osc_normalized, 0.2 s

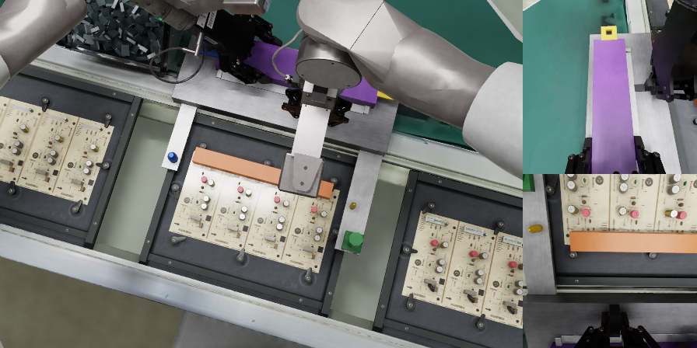R 406 60 37, -1 0 -100, -1 100 0, 12. L 471 146 49, 1 -71 -70, -100 -1 -1, 50. Camera 141 45 854, 20 8 -98, 27 -96 -2

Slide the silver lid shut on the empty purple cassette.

[0.029, 0.001, 0.004, 0.000, 0.000, 0.000, 1.00, 0.006, -0.001, 0.004, 0.000, 0.000, 0.000, 0.76]
